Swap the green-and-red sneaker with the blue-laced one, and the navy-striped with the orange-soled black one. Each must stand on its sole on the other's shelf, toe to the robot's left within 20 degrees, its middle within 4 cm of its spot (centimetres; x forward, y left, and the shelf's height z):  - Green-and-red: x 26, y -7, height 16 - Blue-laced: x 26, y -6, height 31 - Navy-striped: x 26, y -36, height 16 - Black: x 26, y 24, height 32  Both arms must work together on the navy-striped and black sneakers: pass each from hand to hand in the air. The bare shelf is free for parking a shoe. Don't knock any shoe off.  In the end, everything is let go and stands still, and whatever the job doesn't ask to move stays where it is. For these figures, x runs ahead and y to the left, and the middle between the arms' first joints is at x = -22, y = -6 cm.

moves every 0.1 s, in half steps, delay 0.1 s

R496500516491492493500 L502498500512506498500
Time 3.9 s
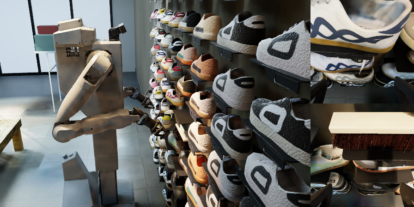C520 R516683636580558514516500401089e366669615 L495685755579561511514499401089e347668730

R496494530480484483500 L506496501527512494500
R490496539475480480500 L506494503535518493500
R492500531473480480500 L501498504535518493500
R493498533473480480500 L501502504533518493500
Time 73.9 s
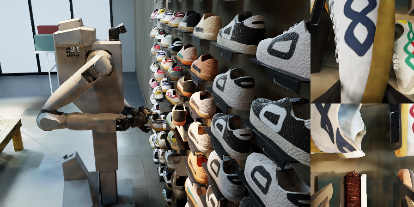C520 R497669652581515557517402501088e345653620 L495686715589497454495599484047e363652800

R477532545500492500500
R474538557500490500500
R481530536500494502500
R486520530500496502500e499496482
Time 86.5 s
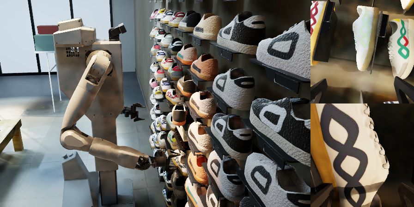C520 R536718612595511529512401497085e381674601 L480685723589496454496599483089e358638810

R505496497
R505496497
R505496497
R502498498
hold
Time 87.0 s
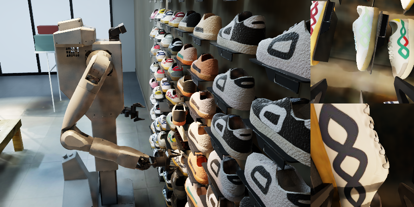C520 R536718612595511529513401497085e381674600 L480685723589496454496599483089e358638810

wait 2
R473490492
R446480482
R444488482
R447466490499498506500
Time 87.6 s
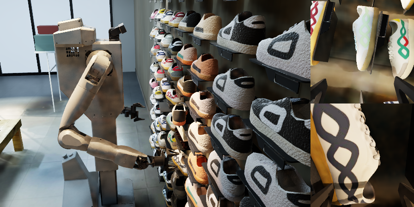C520 R532714609596510528511401497085e378672599 L480685723589496454496599483089e358638810

R458422494501496506500
R459384492
R455386490500496502500
R452396495501494504500e442450467
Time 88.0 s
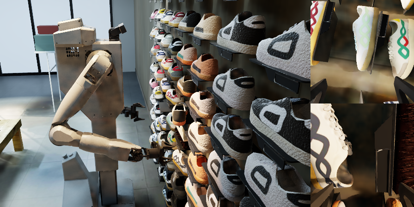C520 R525697606595511529513401496085e368665596 L480685723589496454496599483089e358638810

R452396495501494504500e445450472
R454394494
R456390494500496502500
R456394496
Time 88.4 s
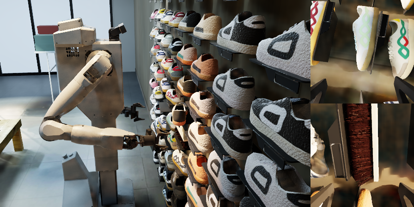C520 R518676603594512531514401496085e358657592 L480685723589496454496599483089e358638810

R458394494499496504500e461476521
R468396497499496504505e475494533
R478394497504498503505
R506406503
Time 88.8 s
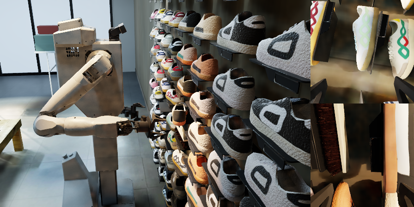C520 R512654600593515532517402496087e353653592 L480685723589496454496599483089e358638810

R530414504e553542495
R525452506e545542510
R514474502e526530518
hold
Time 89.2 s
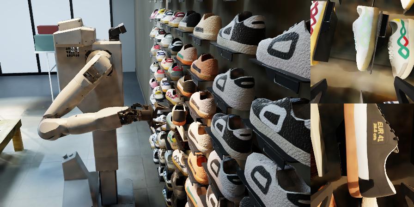C520 R515639602593514534516401496088e359657591 L480685723589496454496599483089e358638810

R496508499
R496506499
R496506501
R498506502
R498504500
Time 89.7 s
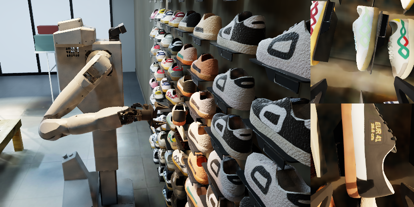C520 R515639602593514534516401495088e359658592 L480685723589496454496599483089e358638810

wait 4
R527504510
R548508519
R550502517
R545492510e555538508
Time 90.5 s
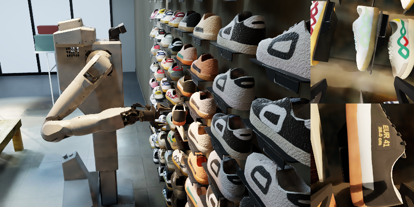C520 R520642604593515535518402495088e363661592 L480685723589496454496599483089e358638810

R537498507e549534513
R535500511
R529498508
R522500503
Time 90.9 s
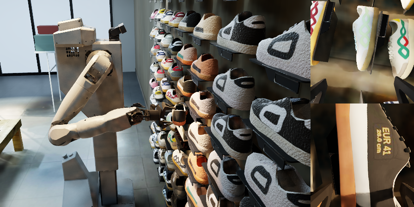C520 R526642606593514535517402495088e371666593 L480685723589496454496599483089e358638810

R514496500500500500460
R506496499500500500460
R504498501500500500460
R502500498500500500460
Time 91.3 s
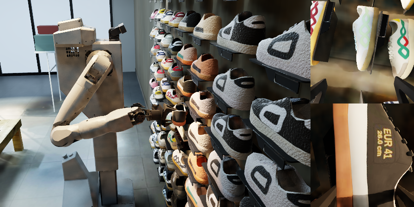C520 R528642607593515535517402496069e374667592 L480685723589496454496599483089e358638810

R502500498500500500460
R502500498502500500460
R502486498504500499490
R502472498508500499490
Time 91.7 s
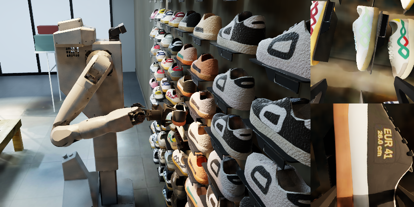C520 R528642607593515535517402496069e374667592 L480685723589496454496599483089e358638810

R502474500
R502484500
R502490500
R502490500
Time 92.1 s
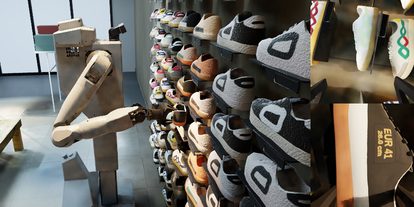C520 R528641606592516536519402493069e375668591 L480685723589496454496599483089e358638810

R502490498
R502490498
R502490500
R500492500
R500492502
R500492502
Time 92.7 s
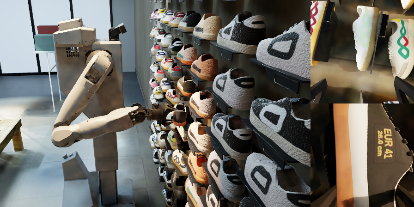C520 R528641606592516535519402493069e375668591 L480685723589496454496599483089e358638810

R500492502
R500494502
R500494502
hold
hold
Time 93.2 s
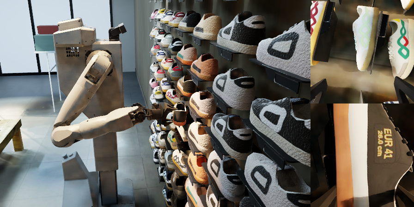C520 R528640606592515535519402493069e375668591 L480685723589496454496599483089e358638810

hold
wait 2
R473494494498494502490
R445488488497490504490
R422496491497478504490
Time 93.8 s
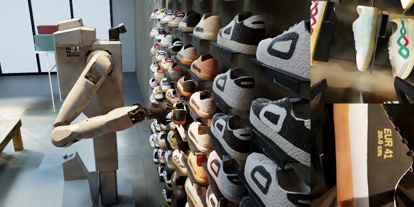C520 R526638605592514536518402493069e373666591 L480685723589496454496599483089e358638810

R418516496497470506490
R438520495497476504490e454474508
R456532514499488504490e466500552
R462536539504494503490
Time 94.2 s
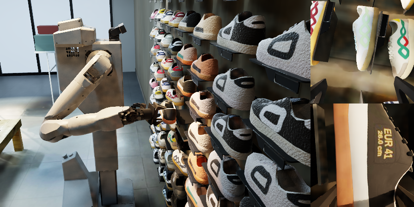C520 R513638604585517550520402500069e362658588 L480685723589496454496599483089e358638810

R468530540504496501490
R478528543e480510570
R485538550502498502490e487516579
R486542567
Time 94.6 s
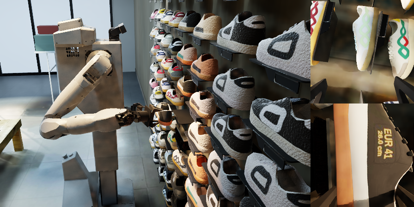C520 R508644612583517553520402500069e358660600 L480685723589496454496599483089e358638810

R490524543
R492524539
R491530549
R486542569e475486537
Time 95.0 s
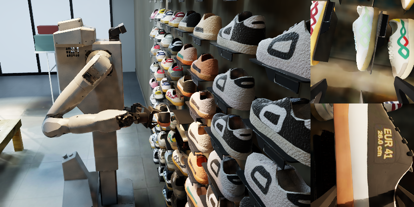C520 R506650622583517553520402500069e356662611 L480685723589496454496599483089e358638810

R488526545e477484507
R486528538502498502490
R489538547
R488544567502496502490
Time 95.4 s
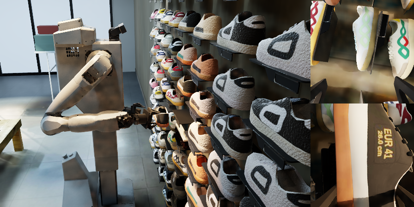C520 R505656632582517554520402500069e352660615 L480685723589496454496599483089e358638810

R488528543e484486496
R488528539e482482483
R489534549
R484550568
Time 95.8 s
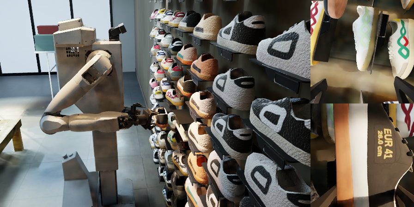C520 R503662641582516555519402501069e350658617 L480685723589496454496599483089e358638810

R490532545e489492505
R490526541504500501490e491490491
R489532551
R482548568501496504490
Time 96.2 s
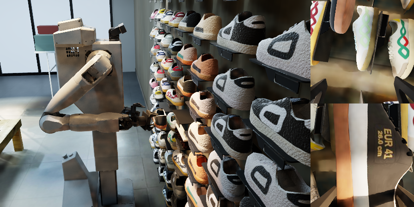C520 R502668651582516555519402500069e348657619 L480685723589496454496599483089e358638810

R488532545503496505490e495494493
R490528539e499496482
R491532551
R484542566
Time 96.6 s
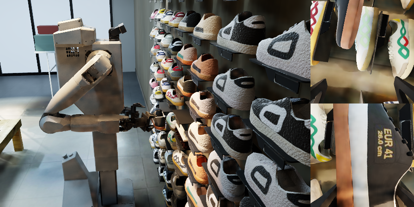C520 R500674661581516556519402500069e348656618 L480685723589496454496599483089e358638810

R489530549e503502492
R495516532e507504479
R495516532500498500490
R493522533
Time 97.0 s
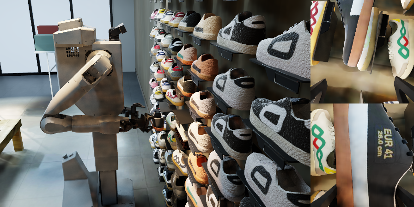C520 R498680669581516557520402500069e348656618 L480685723589496454496599483089e358638810

R493518533
R496510526e508504487
R497506522e509504479
R495506520
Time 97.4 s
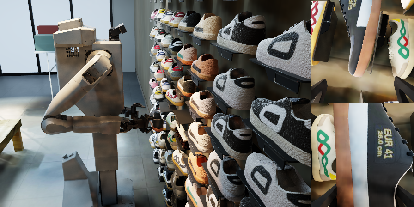C520 R498683674580517557521402500069e349657618 L480685723589496454496599483089e358638810

R496510516
R495510520
R495508520
R496504516e506504487
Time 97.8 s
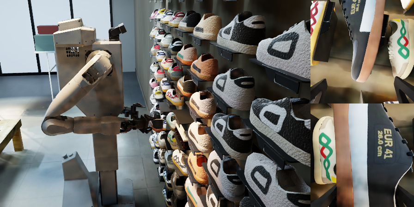C520 R497685677580517558521402501068e350658615 L480685723589496454496599483089e358638810

R497500510e507502483
R497498506
R497500506
R499498504
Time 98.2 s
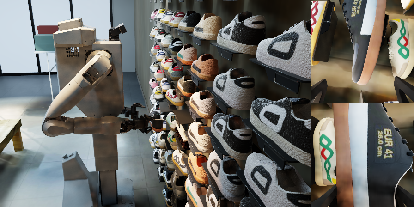C520 R497685677580517557521402501068e351658613 L480685723589496454496599483089e358638810

R499498506
R499498506
R497500504
hold
hold
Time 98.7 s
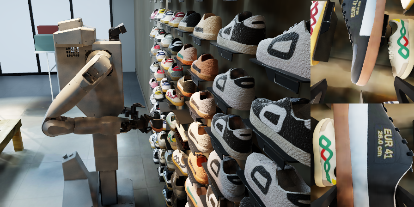C520 R497685678580517558521402500068e351658613 L480685723589496454496599483089e358639810

hold
L523504509498512500500
L548508521496522497500
L565504511501516496500
L569496496
L539490483
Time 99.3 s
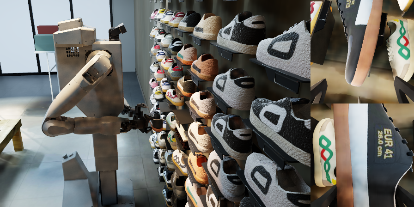C520 R497685678580517558521402500068e351658613 L489687726584496446495599484089e364640812

L526494473
L524500475
L530498476
L522492485
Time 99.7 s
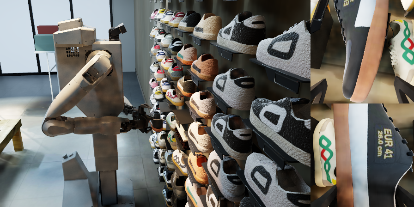C520 R497685678580517558521402500068e351658613 L494687721584496446494598483089e367646809

L518494488
L514500488
L516500488
L516496488
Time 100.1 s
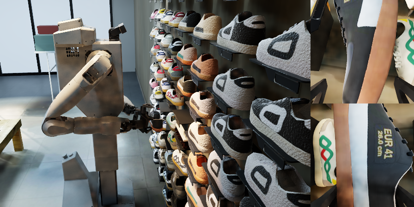C520 R497685678580517558521402500068e351658613 L498686720584495446495598483089e369649807

L514498488
L512498486
L512498486
L507500491500500500460
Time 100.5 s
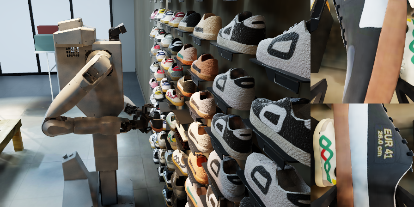C520 R497685678580517558521402500068e351658613 L500685719584495447495598483089e370651805

L503500494500500500460
L499500496500500500460
L499500496500500500460
L501498496498500500460
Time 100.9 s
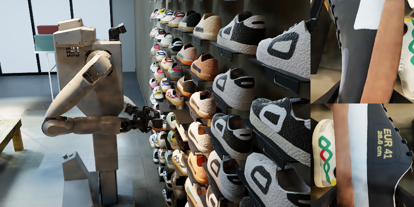C520 R497684678580517558521402500067e351658613 L501686718584496447495598483044e371652805

L501498496498500500460
L500498498500500500460
L500498500500500500460
hold
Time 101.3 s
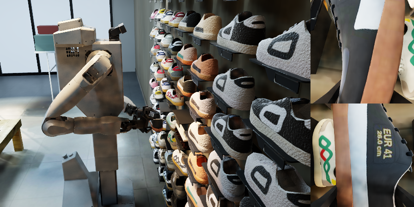C520 R497684678580517558521402500067e351658613 L501686718584496447495598483043e371652804

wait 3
R500500500500498500518
R500500500500498500518
R500500500500498500517
R500506500 L498496500
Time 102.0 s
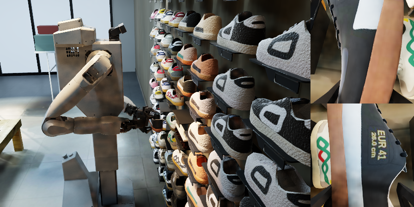C520 R497683678580515558520402498082e351658613 L501687718585497447493598484044e371652804

R500506500 L498496498
R500506498 L500496498
R500506498 L502496500
R484500488 L500496500
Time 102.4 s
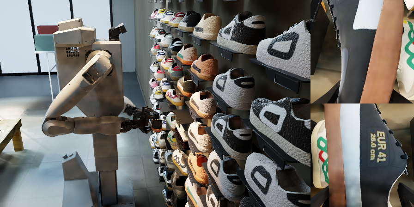C520 R497684678580516558520402499083e350658613 L500687717584497446493598483044e370652804

R471496478
R463498475
R472504484e486476460
R477502489500500502506e492482456
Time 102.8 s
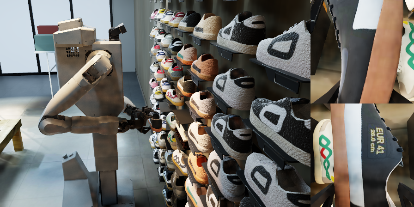C520 R493683675580516558520402499083e348655610 L500687717584496446494598483044e370652804

R482500485498500500506
R482498487500500500505
R482504487
R484502488e495484465
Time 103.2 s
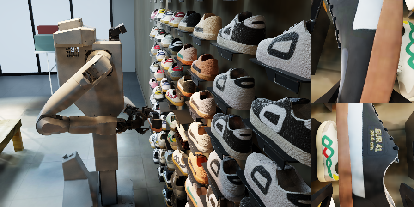C520 R490682674579515559519402499088e347652604 L500687717584496446494598483044e370652804

R486500488e500484458
R484502488
R485502492
R491502495
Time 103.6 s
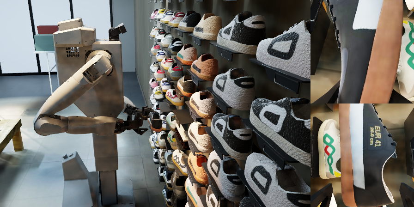C520 R488682671579515559519402500088e346649598 L500687717584496446494598483044e370652804

R496504497e502496484
Re504498486
hold
hold
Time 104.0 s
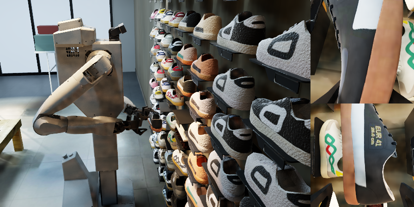C520 R487682671579516559520402500088e346648597 L500687717584496446494598483044e370652804

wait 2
L498498530
L494496560500496500490
L491494579
L490502555502496502490
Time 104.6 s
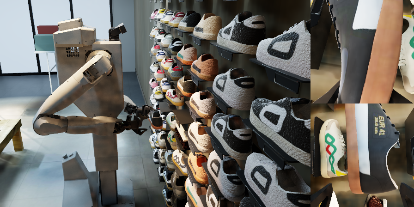C520 R487682671579516559520402500088e346648596 L501685724585495448495598483044e370649807

L487504549
L486500559497496504490
L489494577498494502490
L492502555
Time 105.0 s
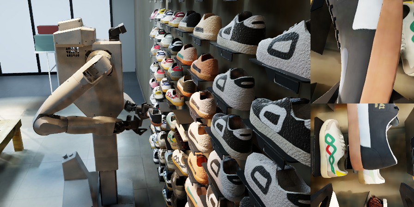C520 R487682671579516559520402500088e346648596 L498685735587496450494598482044e368641813

L489504551
L488502559499498504490
L489498579500494502490
L492506557
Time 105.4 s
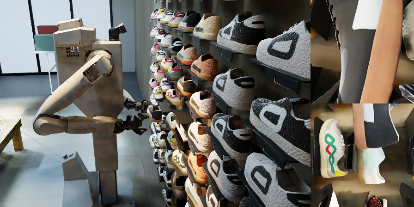C520 R487682671579516559520402500088e346648596 L497684747588496452494598482044e368632819

L488506553501498504490
L489500561500498502490
L489496579500496502490e502444529
L492506557e501462518
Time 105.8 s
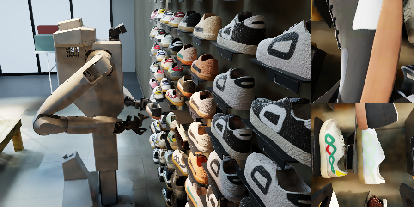C520 R487682671579516559520402500088e346648596 L496683759589497454494598483044e368623825

L490506553499496504490
L489502561
L489502579500494502490
L496506558
